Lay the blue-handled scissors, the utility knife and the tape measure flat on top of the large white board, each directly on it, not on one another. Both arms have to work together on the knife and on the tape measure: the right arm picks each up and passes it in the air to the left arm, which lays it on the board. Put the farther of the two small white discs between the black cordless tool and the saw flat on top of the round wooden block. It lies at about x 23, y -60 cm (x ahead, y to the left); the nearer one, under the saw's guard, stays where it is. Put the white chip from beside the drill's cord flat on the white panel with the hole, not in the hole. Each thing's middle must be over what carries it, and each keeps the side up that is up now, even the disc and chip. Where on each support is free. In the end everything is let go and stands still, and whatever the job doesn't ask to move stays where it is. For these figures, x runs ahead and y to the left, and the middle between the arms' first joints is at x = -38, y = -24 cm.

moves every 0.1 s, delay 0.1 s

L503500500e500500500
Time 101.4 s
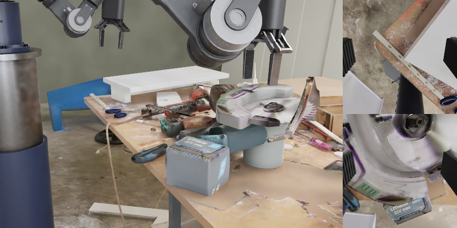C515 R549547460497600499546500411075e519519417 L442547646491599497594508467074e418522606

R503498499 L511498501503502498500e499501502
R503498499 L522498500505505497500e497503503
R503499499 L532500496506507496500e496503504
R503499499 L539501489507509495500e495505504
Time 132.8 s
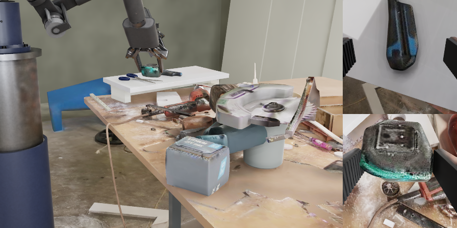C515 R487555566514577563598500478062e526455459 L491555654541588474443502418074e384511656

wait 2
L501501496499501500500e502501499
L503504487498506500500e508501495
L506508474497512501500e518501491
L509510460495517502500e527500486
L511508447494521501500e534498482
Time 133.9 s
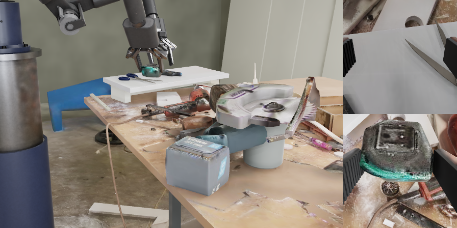C515 R487555566514577563598500478062e526455459 L494561620517582445409491459074e404509644

L500485426488529496500e538487469
L497483431488527495500e535485470
L495482440489524496500e529485473
L493484451491520496500e524486476
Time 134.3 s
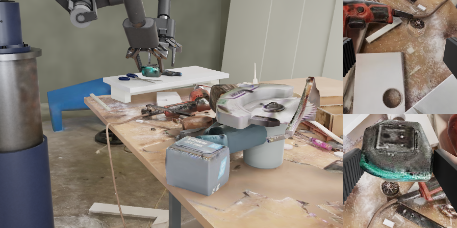C515 R487555566514577563598500478062e526455459 L492555590494570429400495503074e419504632

L495486463493514497500e517490482
L497492478496508498500e510494489
L499496492499503499500e504497496
hold
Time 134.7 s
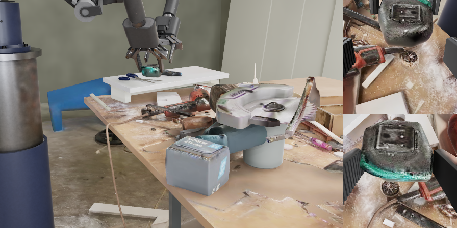C515 R487555566514577563598500478062e526455459 L490551577483564425402499521074e426500626

hold
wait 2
L498503495
L495505490
L494507488
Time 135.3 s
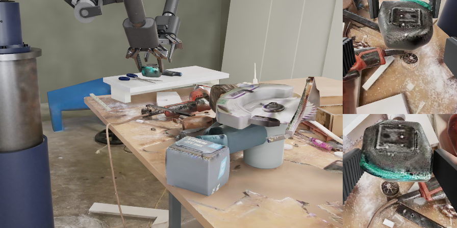C515 R487555566514577563598500478062e526455459 L490550576483564425402500522074e425501625

L495506492
L496507492
L497509490
L497509489e496505501
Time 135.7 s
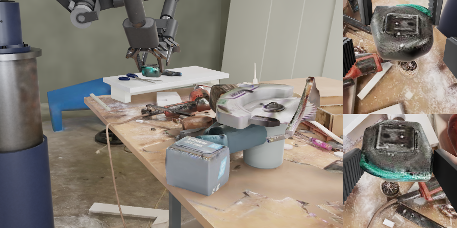C515 R487555566514577563598500478062e526455459 L488553572483564425402500522074e423506624

L497509489e496504502
L497508496
L498504498
L500501499500500501460
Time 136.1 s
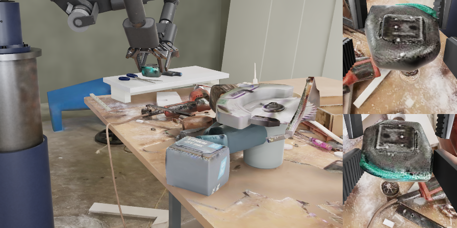C515 R487555566514577563598500478062e526455459 L487556568483564425402500522074e422508624

L500500500500500501460
L500500500500500500460
L500500499500500500460
L500500500500500500460
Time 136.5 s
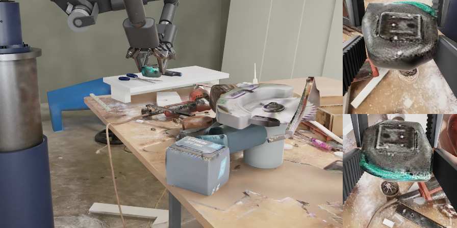C515 R487555566514577562598500478062e526455459 L487557568483564425402499522059e422508624

L500500500500500500460
R500500500500500500514
R501500500500500500514
R500500500500500500514
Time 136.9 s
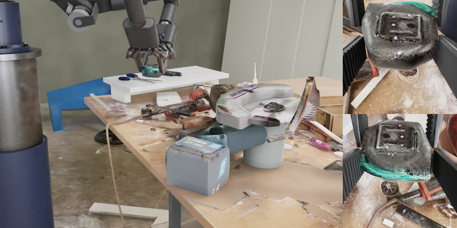C515 R487555566514577563598500478065e526455459 L487557568483564425402499522059e422508624

R500500500500500500507
hold
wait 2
R499496496 L501498501
R498491492 L501496502
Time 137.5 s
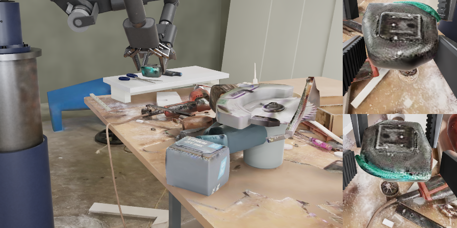C515 R487555566514577563598500478073e526455459 L487557568483564425402499522059e422508624

R498489492e500484497 L501496503
R499489493e500483497 L500496503
R501492495 L500497502e498496507
R500493495 L501496502e499495508
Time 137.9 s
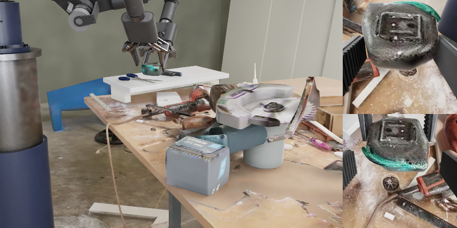C515 R487551563514577563598500478073e526449457 L487555568482564425402499522059e422507625

R499493494 L501496505
R499493494 L501496504
R500493495 L501496503
R500494496e498486499 L501496502
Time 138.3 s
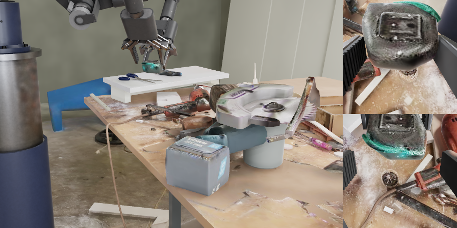C515 R486548560514577562598500478073e527447456 L487553570482564425402499522059e423505626

R499495496e497485500 L500497502
R500495496 L500497502
R500495497 L501497502
R500496498 L501497502
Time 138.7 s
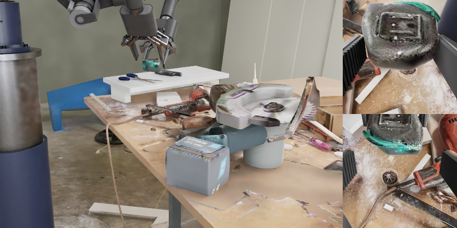C515 R486546558514577563598500478073e526443455 L488552570482564425402499522059e423504627

R500497498 L500498502
R499494495500500500469 L501492505
R499490492500500500469e497482497 L502486509e501488509
R500493496500500500478e497485499 L503491506e500491508
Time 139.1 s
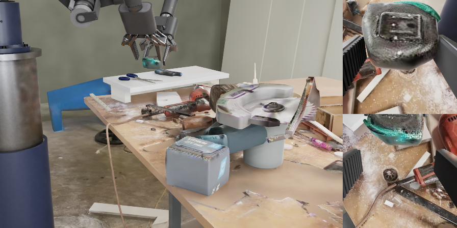C515 R485544556514577563598500478055e526441454 L488549572482564425403499522059e423503628

R501497499 L501498504
hold
hold
hold
